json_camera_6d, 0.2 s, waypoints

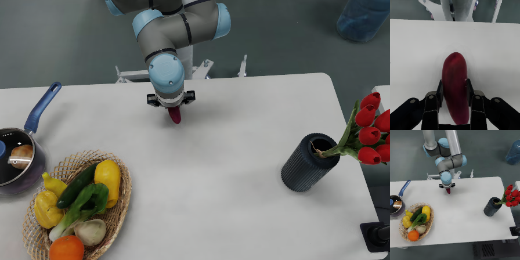R -71 -80 965, -3 15 99, 100 -9 5, 38. Camera 858, 1 -47 -88
{"arm": {"position": [-0.071, -0.080, 0.965], "rotation": [-0.094, -0.984, 0.150, 0.995, -0.088, 0.048], "gripper": 0.038}}

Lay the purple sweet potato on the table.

{"arm": {"position": [-0.070, -0.079, 0.972], "rotation": [-0.094, -0.985, 0.146, 0.995, -0.088, 0.048], "gripper": 0.000}}
